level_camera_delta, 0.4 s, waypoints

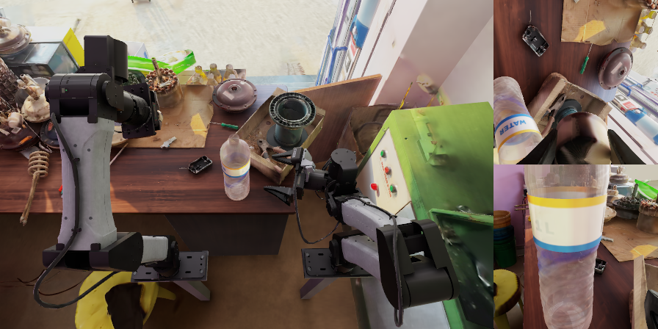R 54 695 386, -96 10 26, 26 0 97, 98. L -217 503 426, 11 84 53, -11 -52 85, 32. Camera 852, -2 86 51, 100 2 0

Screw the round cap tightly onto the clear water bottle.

R497499496498497501500 L497493496503498501468
